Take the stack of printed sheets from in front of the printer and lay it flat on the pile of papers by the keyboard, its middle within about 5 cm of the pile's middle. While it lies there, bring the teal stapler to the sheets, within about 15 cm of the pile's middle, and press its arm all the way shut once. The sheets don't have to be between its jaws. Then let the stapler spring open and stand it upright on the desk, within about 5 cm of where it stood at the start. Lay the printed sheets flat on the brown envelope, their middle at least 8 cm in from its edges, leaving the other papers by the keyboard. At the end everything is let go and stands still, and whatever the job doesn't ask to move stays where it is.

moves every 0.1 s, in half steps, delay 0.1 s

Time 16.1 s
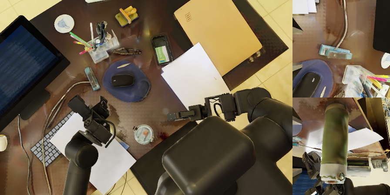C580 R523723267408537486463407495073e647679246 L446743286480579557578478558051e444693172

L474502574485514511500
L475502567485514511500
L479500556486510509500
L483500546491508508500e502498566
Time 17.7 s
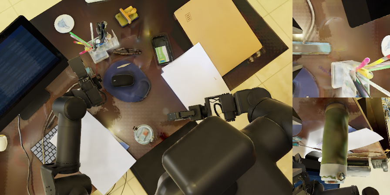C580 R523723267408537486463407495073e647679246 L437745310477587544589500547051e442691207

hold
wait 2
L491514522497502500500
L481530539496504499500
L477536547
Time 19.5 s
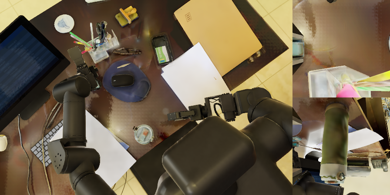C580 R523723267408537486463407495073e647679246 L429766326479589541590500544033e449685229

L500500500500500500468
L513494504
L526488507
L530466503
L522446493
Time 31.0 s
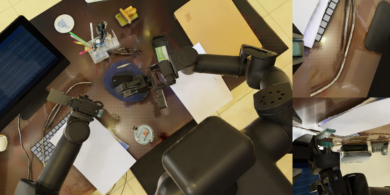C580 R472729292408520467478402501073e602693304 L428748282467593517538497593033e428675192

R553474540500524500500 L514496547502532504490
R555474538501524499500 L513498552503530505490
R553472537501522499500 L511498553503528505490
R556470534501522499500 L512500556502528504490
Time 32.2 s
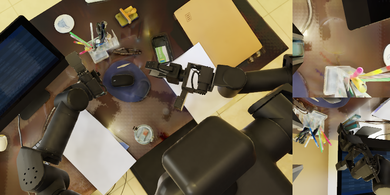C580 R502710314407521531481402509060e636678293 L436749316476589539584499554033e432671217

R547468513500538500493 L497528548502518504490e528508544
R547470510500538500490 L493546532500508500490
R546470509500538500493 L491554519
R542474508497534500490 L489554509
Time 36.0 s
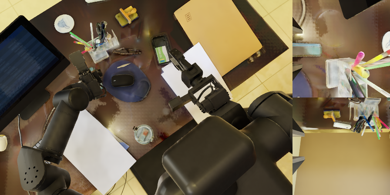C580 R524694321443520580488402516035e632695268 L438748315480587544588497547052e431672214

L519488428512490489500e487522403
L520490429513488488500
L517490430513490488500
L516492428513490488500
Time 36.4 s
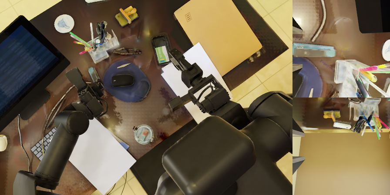C580 R524694321443520580488402516035e632695268 L441744302483584551584485552052e428674196

L517492430512490489500
L520492429512490489500
L520492429513490488496
L519494428513490488500
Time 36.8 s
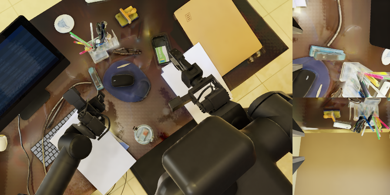C580 R524694321443520580488402516035e632695268 L445742287486579560577471557051e427671177

L520496427512490489495
L521496428512490489500
L526500426511490488500
L526500426511490488500
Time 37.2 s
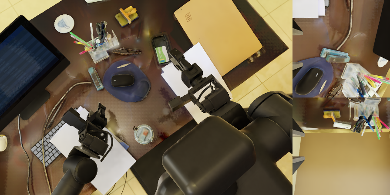C580 R524694321443520580488402516035e632695268 L448740276486574566571461559047e428667165

L528502426513488485500
L528504426517486483500
L530508425517486483500
L530508425516484482500
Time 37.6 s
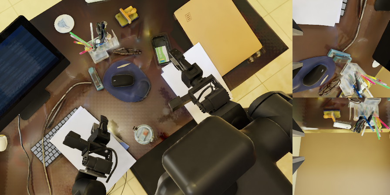C580 R524694321443520580488402516035e632695268 L452739263487565574561446558046e431661155

L531508426517484481495
L531510426517484481495
L533512425516484482495
L533512427516486482500
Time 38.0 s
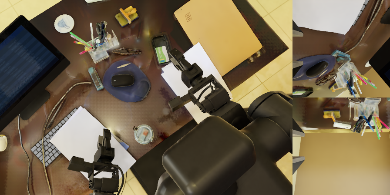C580 R524694321443520580488402516035e632695268 L457738250485555582546430555042e434660149

L534514429516486482500
L534514429516484482500
L536514430517484481500e528522474
L534514429517484481500e531520474
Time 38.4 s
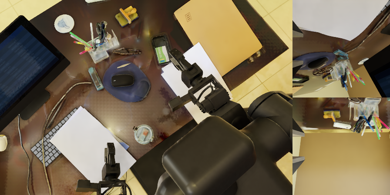C580 R524694321443520580488402516035e632695268 L463739237483544588531418547041e437663145

L531512429516484482500
L533510430516484482500
L532510432519484482494
L532510434519484482494
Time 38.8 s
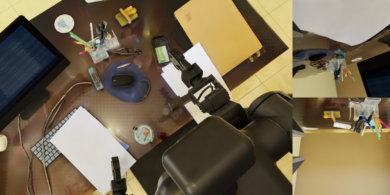C580 R524694321443520580488402516035e632695268 L470741222476532592513407535039e443667141

L529512437519484482495
L529514437519484482500
L525524439519484482500
L524534443519484482500
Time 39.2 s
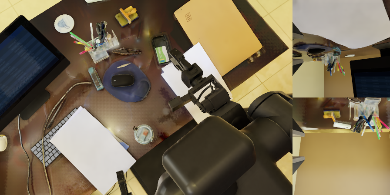C580 R524694321443520580488402516035e632695268 L475743211470523593499403523034e448670138

L517540454518486486500
L514540464512488489500
L508534473509492492500e535520488
L506518484505496497500e522508490
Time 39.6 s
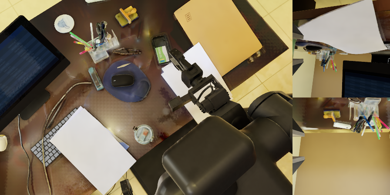C580 R524694321443520580488402516035e632695268 L478750202463515592487401511034e455676136

L504516487503496497500
L504518490504496496500
L504520490505496497500
L502516491505496497500
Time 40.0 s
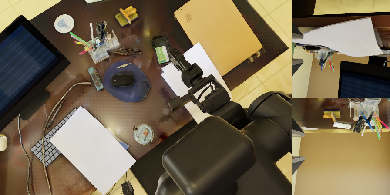C580 R524694321443520580488402516035e632695268 L479754199461513591484401507034e458678135

L501514493
L501512493503498497500
L503510494
L501510496503498497500
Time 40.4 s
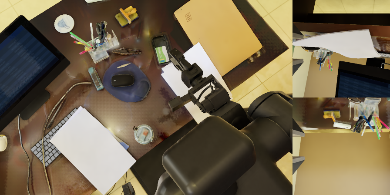C580 R524694321443520580488402516035e632695268 L480757198459512591482402505034e461680135

L500508497
L499504499e512500492
Le509498492
hold
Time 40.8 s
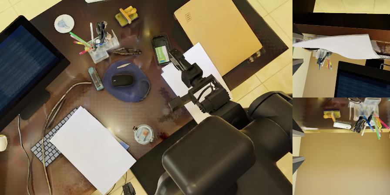C580 R524694321443520580488402516035e632695268 L480757197459511590481402503034e462681135

hold
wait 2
L503508524511490502500
L506516548520480505500
L502516561519480503500
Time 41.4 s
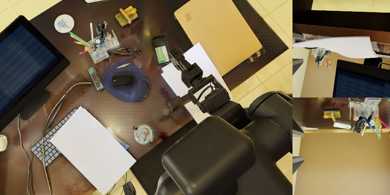C580 R524694321443520580488402516035e632695268 L480759200455507589482402498034e465683135

L492512557516484503500
L480502549509492502500e526518507
L474496547e510504501
L476492530
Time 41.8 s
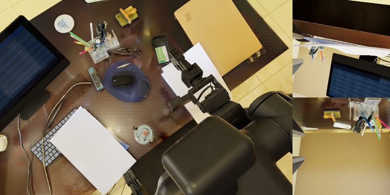C580 R524694321443520580488402516035e632695268 L479760211447499585484402488034e473691138

L484492524
L486494519
L486494519
L489496512500500503466
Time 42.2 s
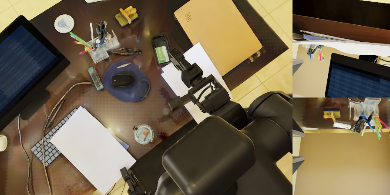C580 R524694321443520580488402516035e632695268 L476760215447499585484402488034e472690138

L495496506501500501466
L499498501501500501478
hold
hold
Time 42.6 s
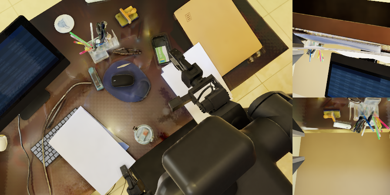C580 R524694321443520580488402516035e632695268 L475759216447498585484402488005e472691139

hold
L497478503504500504497
L499460501507498507497
L497442503509498508497
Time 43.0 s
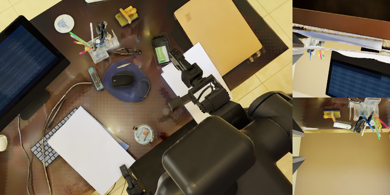C580 R524694321443520580488402516035e632695268 L475756217446495584486402486005e471690138

L495434506507500507497
L495458503e499480483
L499488499e508490488
L501502496
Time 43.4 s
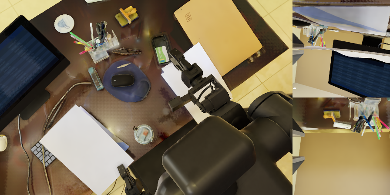C580 R524694321443520580488402516035e632695268 L474747218447489584490402481005e469687136

hold
hold
L492456509496512502497
L483412522493524502497
L477390525494528500497
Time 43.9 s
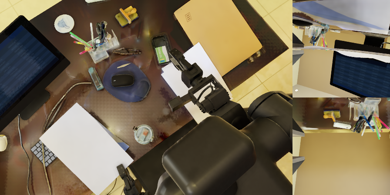C580 R524694321443520580488402516035e632695268 L473741219451491587490402484005e465682135

L480390525494528497497
L482392532493530499497
L484392542493532499497
L487404553492534500497
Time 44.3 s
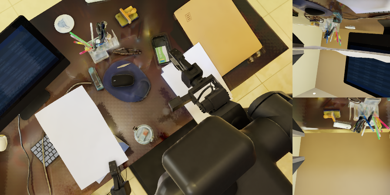C580 R524694321443520580488402516035e632695268 L468720225471496595487401492005e444662138

L494416561492536500497
L498426571493536502497
L502432579493538502497
L504444573496534502497e466406571
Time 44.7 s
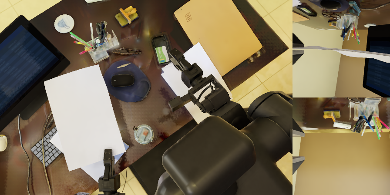C580 R524694321443520580488402516035e632695268 L468705238496503600485401503005e429640151

L504452568497530503497e481424558
L511466566496528502497
L512468567497528503497
L512474567500518503497
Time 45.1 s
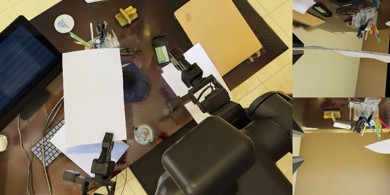C580 R524694321443520580488402516035e632695268 L470697251517508598486401510005e425626160

L514478569500508503497
L519484568
L524486567503504500497
L525492565
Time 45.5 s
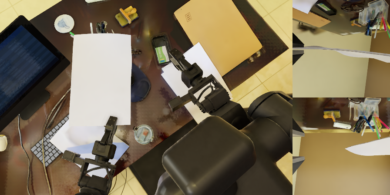C580 R524694321443520580488402516035e632695268 L474694265524510597489401513005e427634157

L522496565503502500497e581696409
L518496564503500497497
L518492570
L524492569504502498497
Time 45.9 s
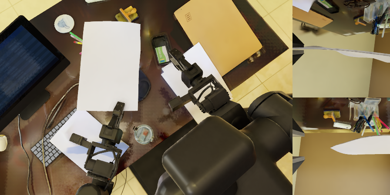C580 R524694321443520580488402516035e632695268 L479695277527511596490402514005e440667146

L527494569
L527494569503504500497
L529496566501506499497
L529498566
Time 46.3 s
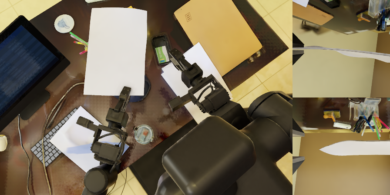C580 R524694321443520580488402516035e632695268 L484695291529510595489402514005e448688155

L529498566500504500497e532562569
L529498566
L526498567501504499497
L531500565500506500497
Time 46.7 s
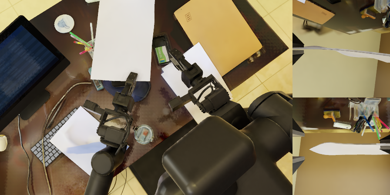C580 R524694321443520580488402516035e632695268 L490696304531511594489402515005e454700168

L529500566
L529498566501504501497
L532500566500506500497
L529502561
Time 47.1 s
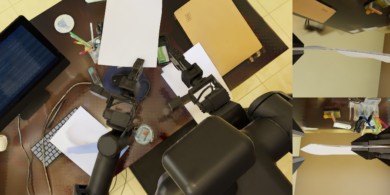C580 R524694321443520580488402516035e632695268 L496697317534511593490402515005e458705183

L524500551e524514554
L519500541500504500497e522510541
L511498523
L504498520
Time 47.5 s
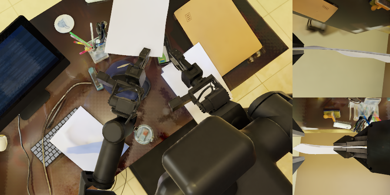C580 R524694321443520580488402516035e632695268 L500697326536511592490402516005e462707193

L507500519
L511500521
L509498516
L509498514
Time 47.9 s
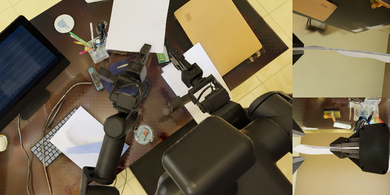C580 R524694321443520580488402516035e632695268 L501697330536511593490402516005e463708196

L506500514500502500497
L505500512
L505498512
L508498509
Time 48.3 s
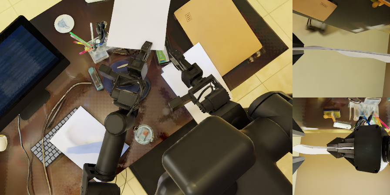C580 R524694321443520580488402516035e632695268 L502697332537511592490402516005e463708199

L506498505
hold
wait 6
R485502516499508504500
R469506534496518507500
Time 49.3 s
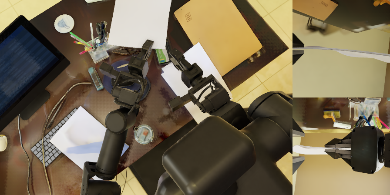C580 R523694322444520580488402516035e631696267 L503697333537511592490402516005e464708200

R462504546499518507500
R466502544500514506500
R479500530502508504500
R483500525
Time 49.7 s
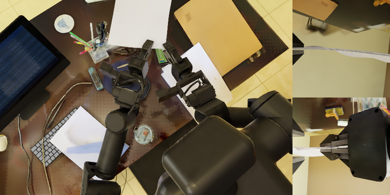C580 R517696330453519586495402519035e618705265 L503697333537511592490402516005e464708200

R484504526
R487500526
R490500520
R491500516
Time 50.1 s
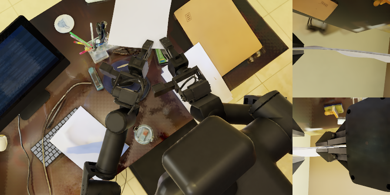C580 R515697334453519586495402519035e615706267 L503697333537511592490402516005e464708200

R491500513
R492498512
R492498512
R492498512
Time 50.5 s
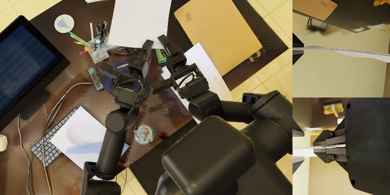C580 R513697336453519586495402519035e613706268 L503697333537511592490402516005e464708200

R493500510
R496498507
R499498504500500500466
R499498501500500500466
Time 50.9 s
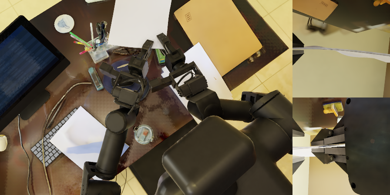C580 R513697338453519586495402519029e613707269 L503697333537511592490402516005e464708200

R499498501500500500478
hold
hold
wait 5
L500500500500502500527
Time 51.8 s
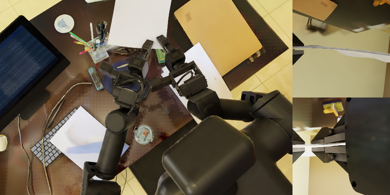C580 R512697338453519586495402519004e612707269 L503697333537511592491402516005e464707200

L500500500500502500527
L499502499499500501521
L497506500499500501505
L499504499
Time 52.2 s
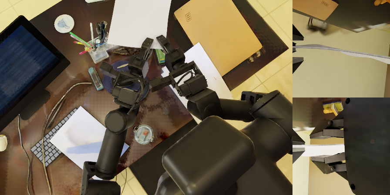C580 R512697338453519586495402519003e612707269 L503697333538511592490402516030e463707200

hold
hold
L492498476
L482494454
